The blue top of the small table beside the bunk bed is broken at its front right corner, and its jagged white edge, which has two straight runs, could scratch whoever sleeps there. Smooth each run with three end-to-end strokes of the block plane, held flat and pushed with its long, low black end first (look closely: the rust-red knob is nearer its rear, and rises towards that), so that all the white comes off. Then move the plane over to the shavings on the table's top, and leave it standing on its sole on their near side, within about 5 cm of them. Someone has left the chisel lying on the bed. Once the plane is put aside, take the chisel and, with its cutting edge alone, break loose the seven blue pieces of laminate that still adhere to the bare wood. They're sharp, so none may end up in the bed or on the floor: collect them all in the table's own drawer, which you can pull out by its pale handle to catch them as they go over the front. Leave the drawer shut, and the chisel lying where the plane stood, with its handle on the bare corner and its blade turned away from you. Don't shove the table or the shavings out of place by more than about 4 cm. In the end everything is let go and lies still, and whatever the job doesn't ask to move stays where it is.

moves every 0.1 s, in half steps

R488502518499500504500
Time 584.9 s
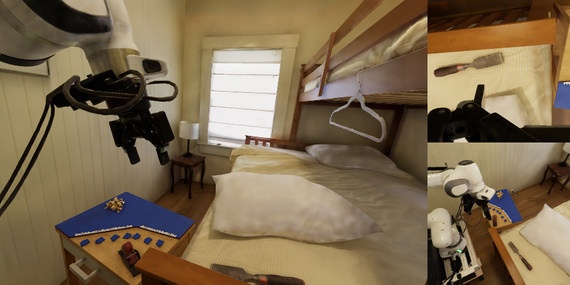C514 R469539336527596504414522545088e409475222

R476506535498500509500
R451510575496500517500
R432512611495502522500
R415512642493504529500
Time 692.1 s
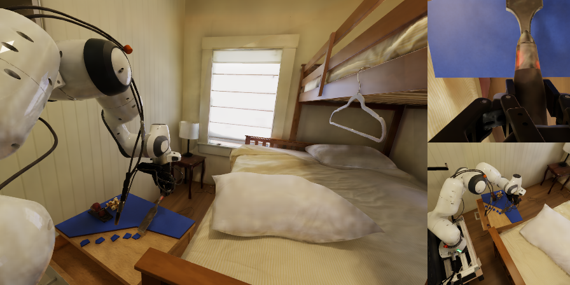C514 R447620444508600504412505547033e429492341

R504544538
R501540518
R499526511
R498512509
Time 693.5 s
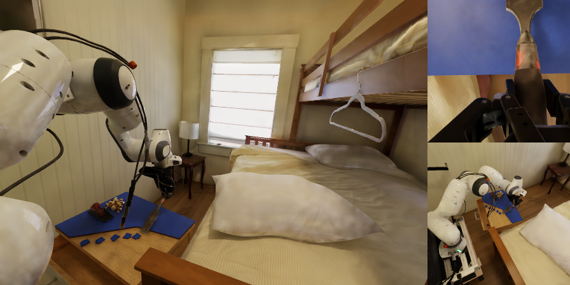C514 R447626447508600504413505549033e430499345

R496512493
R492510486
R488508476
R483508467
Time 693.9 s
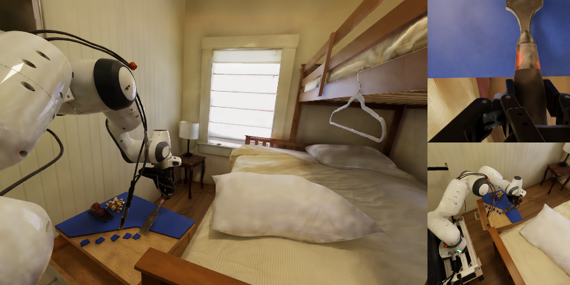C514 R447627447508600503413505549033e430499345

R481506459
R479502452
R478498446
R475496436
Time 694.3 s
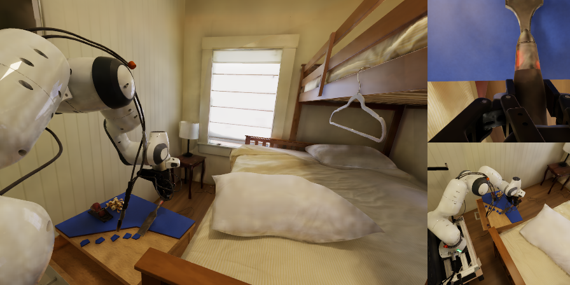C514 R445628446508600506413504549033e429498344

R468498417
R462500400
R458498395
R461490397
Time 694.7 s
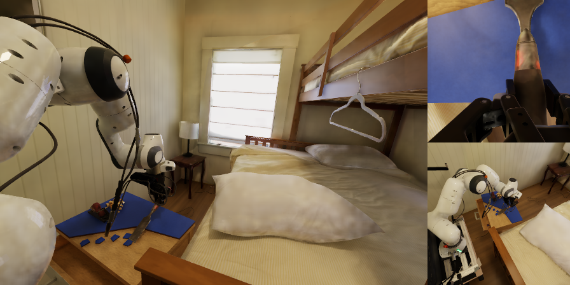C514 R440630437507600504413505549033e426494342

R465484397
R470480398
R472478400
R474478401
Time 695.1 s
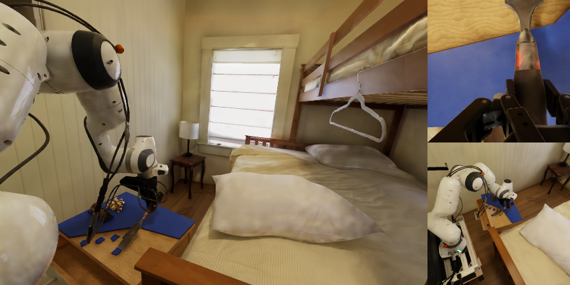C514 R434631427507600503413504549033e424488338

R476478401
R476478401
R479478404
R481478410
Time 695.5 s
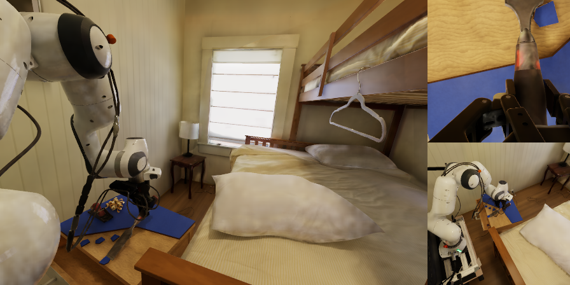C514 R429631416507600503413504549033e422483334

R491454432
R500432452
R517428516505500495490
R528436569505500495490
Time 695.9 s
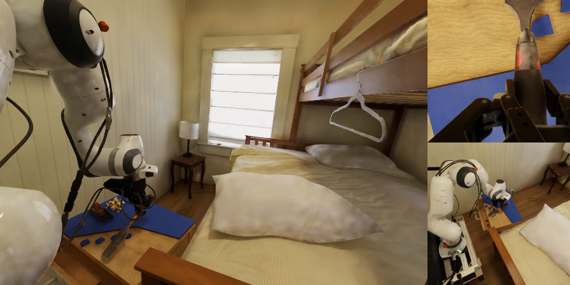C514 R428625414507600505413504549033e421479330

R536454615505500495490
R541474651504500493490
R545492666506498492490
R545508668504496491490e516600578
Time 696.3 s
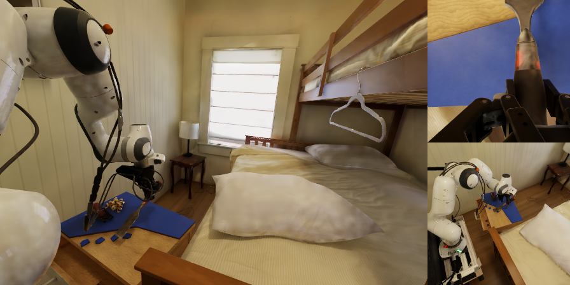C514 R432618434508599509414503551033e422483334

R535530629502494491490e514594571
R524544591500494494490
R513550550499496496490
R505546526
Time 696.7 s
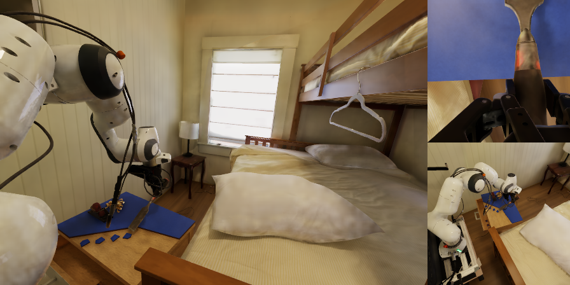C514 R436623447510599510414504551033e424494342

R501530512
R502514508
R502502506
R503496505
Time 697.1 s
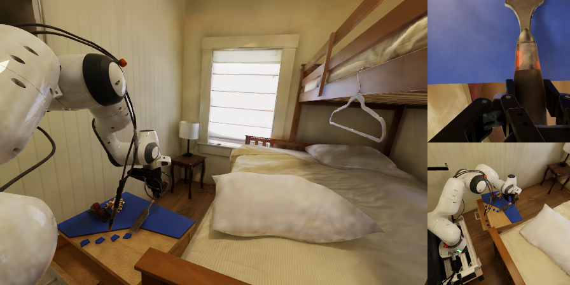C514 R436627448510599510414504550033e424497344

R505494503
R504496499
R503500497
R501500498
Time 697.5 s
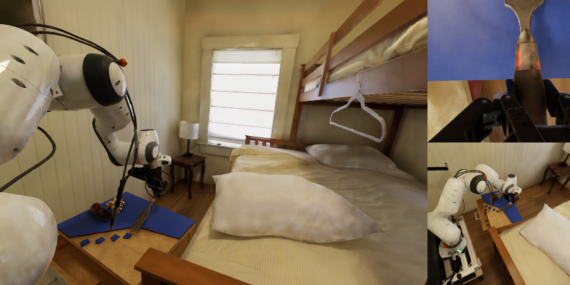C514 R436626448511599510413505550033e424497344

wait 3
R500504500
R501508502
R503514503
R503516503
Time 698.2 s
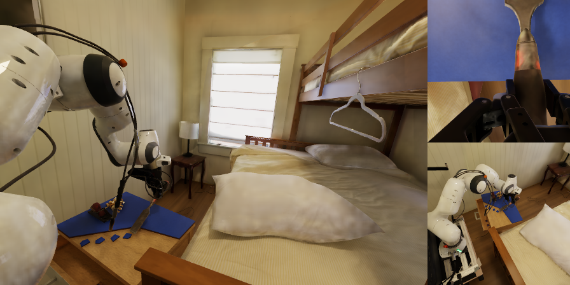C514 R436627448511599509413505549033e424497344

R499514496
R493512487
R488508478
R484504471
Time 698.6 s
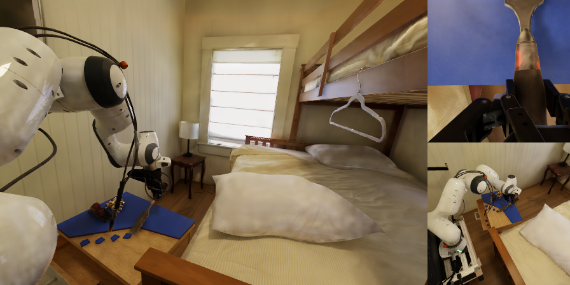C514 R436628447511599508413506549033e424498344

R484504461
R482502455
R479500443
R476500438
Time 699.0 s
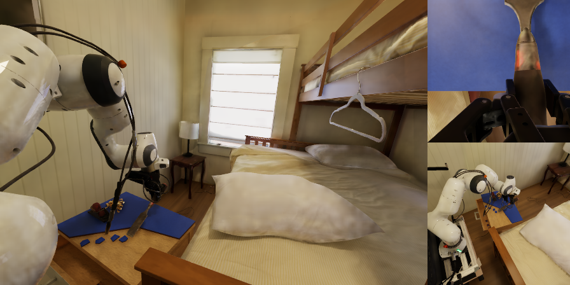C514 R434629445511599509413505548033e424497344

R473496426
R471490419
R471488410
R469486405
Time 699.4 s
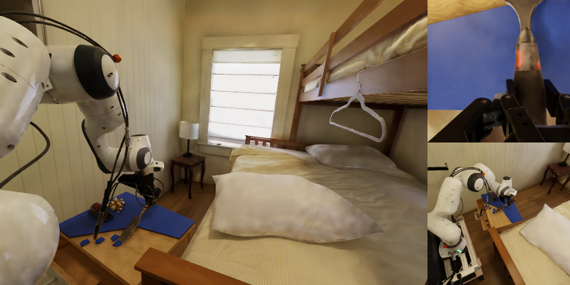C514 R429631437510599508412505548033e421493341

R471484402
R475482403
R477480403
R477480403
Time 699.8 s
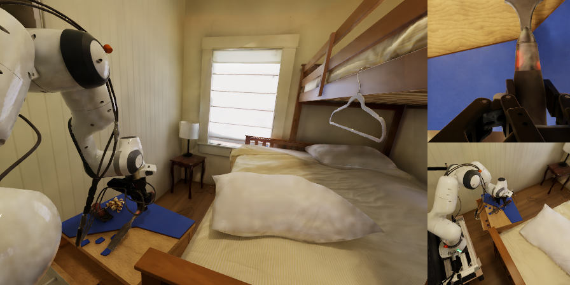C514 R423631426511599508412506548033e418488337

R480480406504504499490
R481480412504504499490
R491460432506504498490
R501440454506504498490
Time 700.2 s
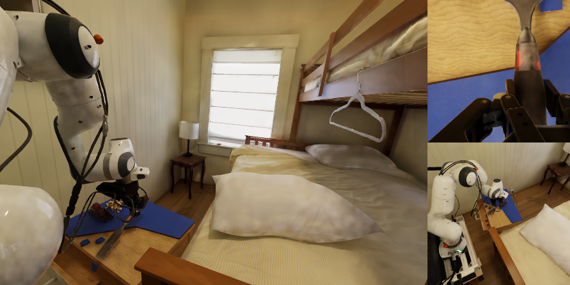C514 R420631417511599507412506548033e416483333

R510432508508504498490
R516432554512504497490
R521448596511504495490
R523464630513502493490
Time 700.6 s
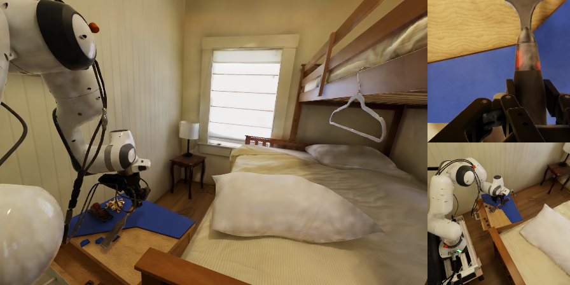C514 R421622425512599512412505548033e416481331

R521484639511502493490
R521502639510502491490
R518526603506502492490
R514540569505500495490
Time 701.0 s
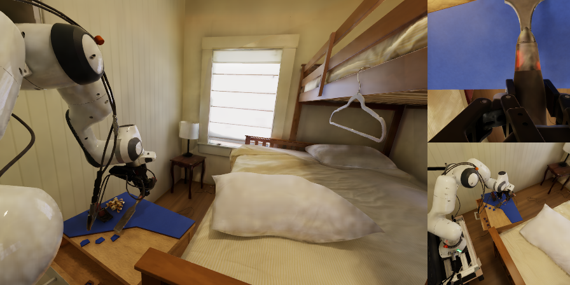C514 R422619441514598516413504549033e416487336

R508546537
R505542519
R501528512
R501512512
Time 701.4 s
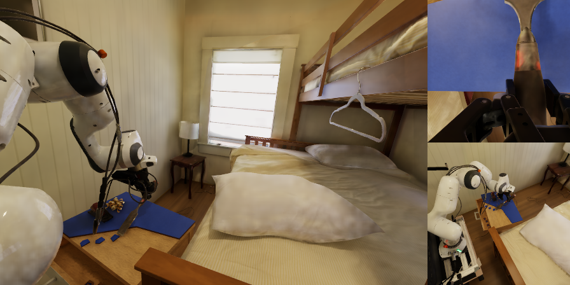C514 R423626444516597516413507548033e415493340

R501502512
R501498510
R501498510
R500500508
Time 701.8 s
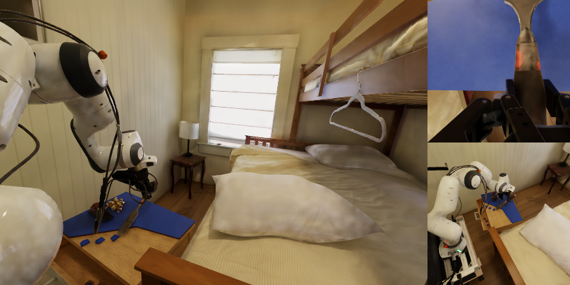C514 R423626445516597516412506548033e415494340

R500500506
R499502504
hold
hold
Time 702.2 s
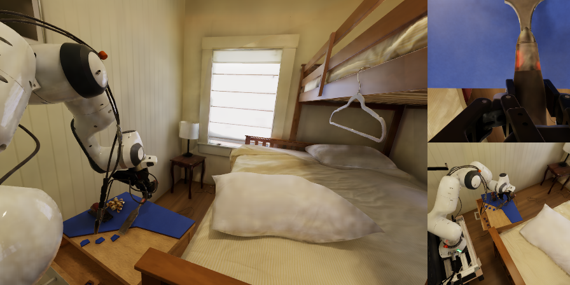C514 R423626446516597518413505548033e415494340

hold
hold
hold
hold
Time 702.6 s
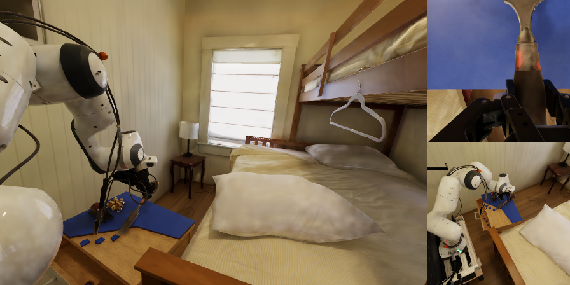C514 R423626446515597518413505549033e415494340

hold
R502506499
R502512501
R498512492
R494510485
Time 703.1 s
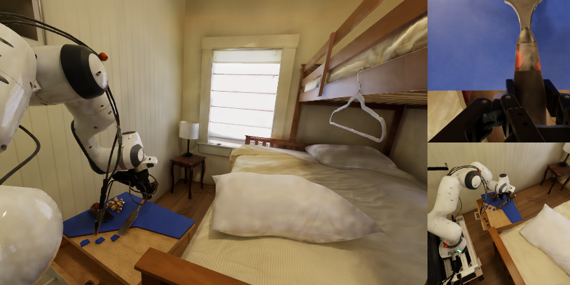C514 R423627445515597518413505549033e415495340

R490508476
R485508467
R481508457
R481504451
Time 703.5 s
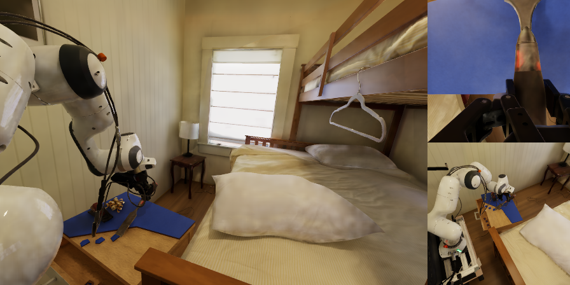C514 R422628444515597519413504548033e414495340

R482500447
R483498442
R481494433
R479490425
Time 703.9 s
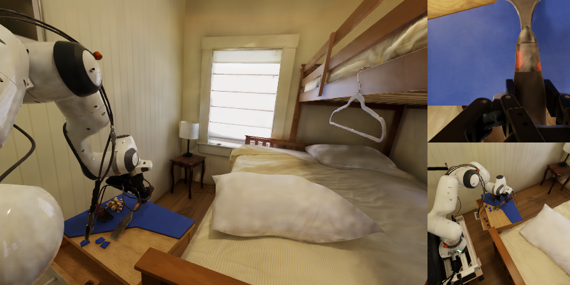C514 R418630439515597518413504549033e412493338

R477486417
R475484409
R474482408
R474482406
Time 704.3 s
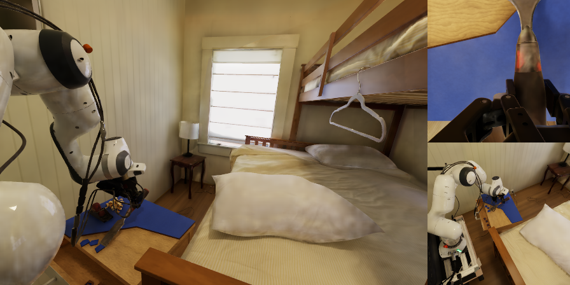C514 R415631432515597518413504549033e410490335

R476482409
R480480414
R491460434
R499438455
